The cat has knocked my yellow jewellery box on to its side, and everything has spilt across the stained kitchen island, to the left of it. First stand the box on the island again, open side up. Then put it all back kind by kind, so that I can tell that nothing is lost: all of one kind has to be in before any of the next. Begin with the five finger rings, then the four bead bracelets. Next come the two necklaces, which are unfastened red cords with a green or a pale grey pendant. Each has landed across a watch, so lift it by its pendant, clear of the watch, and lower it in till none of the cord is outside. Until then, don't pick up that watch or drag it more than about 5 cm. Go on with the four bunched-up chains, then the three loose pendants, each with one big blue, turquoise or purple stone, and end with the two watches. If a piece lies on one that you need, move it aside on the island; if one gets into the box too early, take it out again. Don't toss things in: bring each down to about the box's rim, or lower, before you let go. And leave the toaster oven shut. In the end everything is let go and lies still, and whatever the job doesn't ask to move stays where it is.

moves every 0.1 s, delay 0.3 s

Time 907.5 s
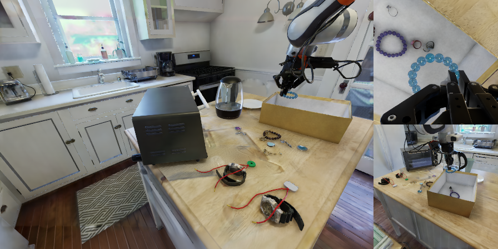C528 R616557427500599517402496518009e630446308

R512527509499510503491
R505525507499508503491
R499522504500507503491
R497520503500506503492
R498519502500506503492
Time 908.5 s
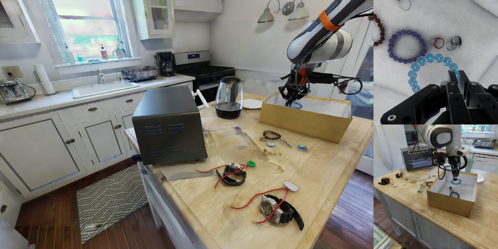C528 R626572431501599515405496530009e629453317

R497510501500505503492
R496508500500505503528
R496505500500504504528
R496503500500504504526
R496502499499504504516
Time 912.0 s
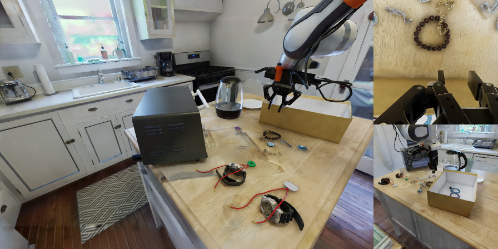C528 R592568403494599513425488565037e626443299

R494535489496503498500
R495533494496503498500
R494524498498502499500
R494519501498501499500
R495516501498500499500
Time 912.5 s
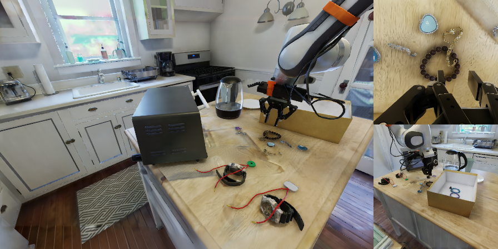C528 R589578396497600508429492570037e623444301

R496514501498500499500
R497512500
R498511499497500499500
R498510499497500499500
R498507499
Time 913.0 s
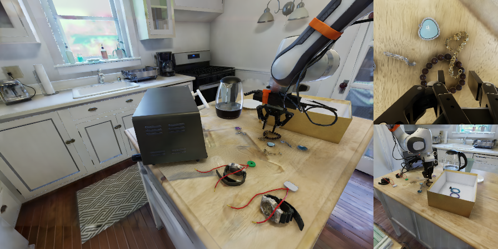C528 R588585396498600504430496571037e620447306

R498506499
R498505499498499499500
R499504498
R499504498
R499503499
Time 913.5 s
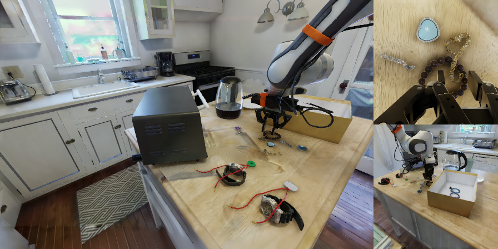C528 R588589396500600502430499572037e618449308

R499502498
R499501498
R499500498
R499500498
R499500498
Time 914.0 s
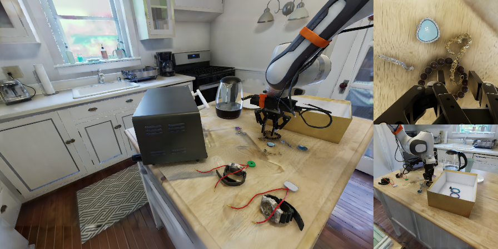C528 R587590396500600500430500571037e617450309

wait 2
R500500499500500500464
R500499499500500500464
R500499499500500500468
R500499499500500500478
R500499499500500500485
R500499499500500500485
R501499499500500500485
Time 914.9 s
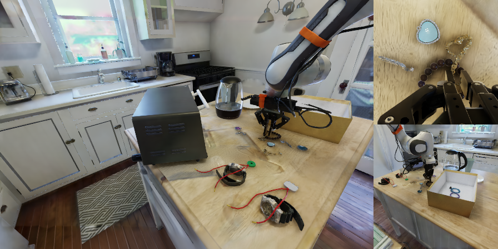C528 R587590396500600500430500571016e617450309

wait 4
R501483500504500502490
R501467500509500504490
R500469500509500504490
R501476497507499503490
R502488495504499501490
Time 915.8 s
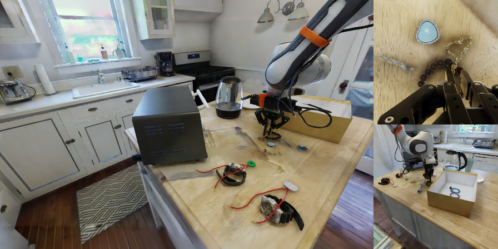C528 R587589396500600501430499571016e618450308

R502496497503499500490
R502500499503499500490
R502501501503499500490
R502500501
R502499500
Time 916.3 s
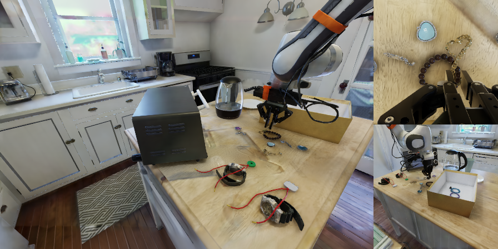C528 R587582395497600506430494571016e621446303

R501498500
R501498500
hold
hold
hold
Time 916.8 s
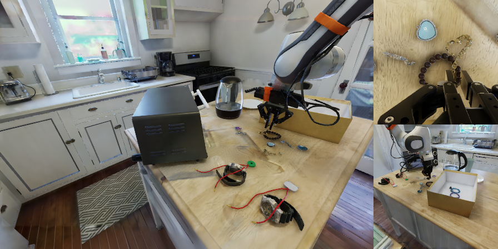C528 R587582395496600508430492571016e621446303

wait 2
R486501497
R473501494
R467501493
R466506493498502499490
R470510496497502499490
R476513499496503498490
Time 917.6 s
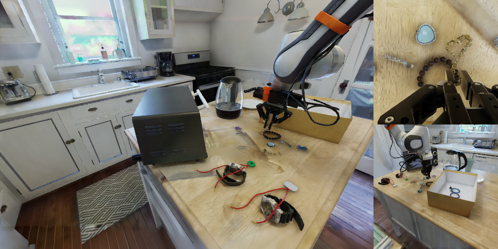C528 R584582394496600508429492570016e620445302

R480515501496503498490
R483514502496503498490
R485513502496503498490
R488513502495503498490
R491513503495503498490
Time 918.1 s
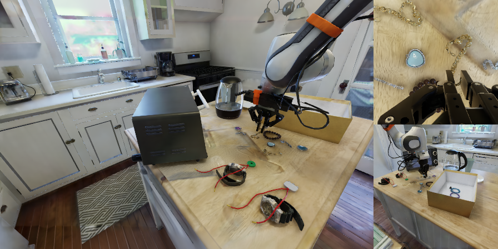C528 R576583391497600507428493569016e617446302

R492514503495503498490
R493512503496503498490
R493511503496503499490
R493510502496503499490
R493508502496503499517
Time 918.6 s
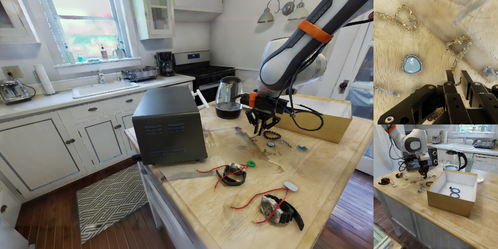C528 R574586391499600505428496569016e615448304

R493507502496503499517
R493506502497503499517
R493505502497503500508
R493505502497503500500
R493505502497503500500
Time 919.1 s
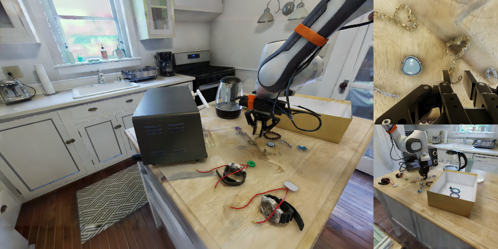C528 R574588391500600503428498569033e614450306

R494505502498503500500
R496504502
R498503501
hold
hold
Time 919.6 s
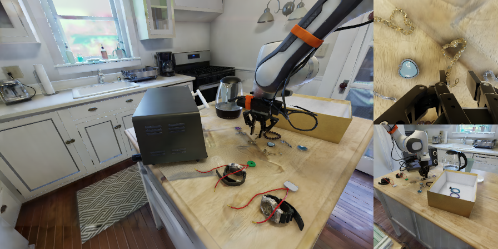C528 R573589391500600502429499571033e613450306

hold
R500498499
R500498498
R500498498
R500498498
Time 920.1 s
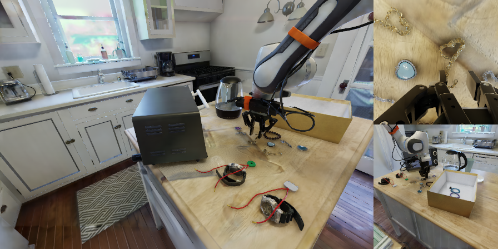C528 R572590392500600501430500572033e613451308

R500498499
R500498499
R500498499
R501498499
R501499499
R501499498
R501500498
R501500498
R505477501506499503500
R509454505512499506500
R522454513512499506500
R535463518510499503500
